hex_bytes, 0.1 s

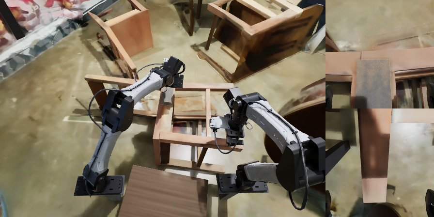R 282 763 364, 1 100 -1, 11 1 99, 97. L 23 758 680, 9 76 64, 99 -1 -13, 98. Camera 1202, -2 83 55, 100 2 0

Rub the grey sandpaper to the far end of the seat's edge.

800800800800800800007800800800800800800000
